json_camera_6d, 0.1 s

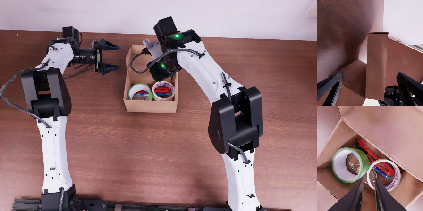R -8 -106 796, -33 22 92, 80 -46 40, 20. L -165 -192 899, 94 -3 35, 19 -79 -59, 80. Camera 802, 0 -45 -89
{"right": {"position": [-0.008, -0.106, 0.796], "rotation": [-0.505, -0.863, 0.024, 0.795, -0.455, 0.400], "gripper": 0.020}, "left": {"position": [-0.165, -0.192, 0.899], "rotation": [-0.297, -0.617, 0.729, 0.193, -0.786, -0.587], "gripper": 0.080}}

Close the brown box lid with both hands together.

{"right": {"position": [0.024, -0.118, 0.766], "rotation": [-0.322, -0.944, 0.067, 0.821, -0.244, 0.516], "gripper": 0.019}, "left": {"position": [-0.165, -0.192, 0.899], "rotation": [-0.296, -0.617, 0.729, 0.192, -0.786, -0.588], "gripper": 0.080}}
